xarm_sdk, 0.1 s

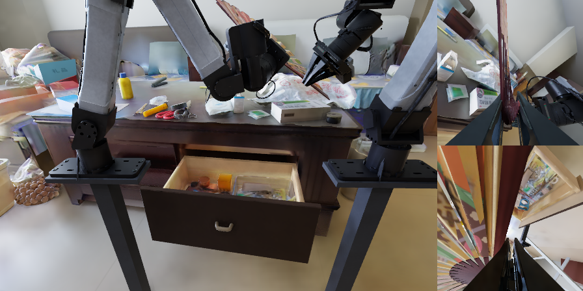R 236 -206 677, 16 61 -78, -85 -31 -42, 9. L 228 -99 739, 94 -32 10, -29 -60 75, 21. Camera -408 1 801, 89 7 -45, 6 -100 -3
right.set_servo_cartesian([235.8, -206.5, 676.9, -151.5, 27.6, -55.6])
right.set_gripper_position(79)
left.set_servo_cartesian([227.9, -98.8, 739.3, 82.4, -41.1, 76.1])
left.set_gripper_position(181)

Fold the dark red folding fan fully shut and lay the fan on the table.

right.set_servo_cartesian([279.5, -197.8, 704.1, -142.2, 17.8, -44.0])
right.set_gripper_position(82)
left.set_servo_cartesian([219.5, -105.6, 741.6, 81.7, -41.3, 74.5])
left.set_gripper_position(82)
